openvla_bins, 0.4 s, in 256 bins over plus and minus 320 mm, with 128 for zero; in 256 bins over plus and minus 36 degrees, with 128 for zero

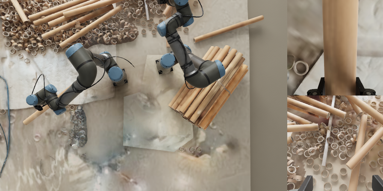R 158 -667 1201, -15 -47 87, 97 -25 3, 88. L -755 38 1481, -1 2 100, -61 -79 1, 46. Camera 1624, 1 -2 -100

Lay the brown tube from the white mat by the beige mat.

128 128 128 128 128 128 255 179 173 106 129 126 46 16
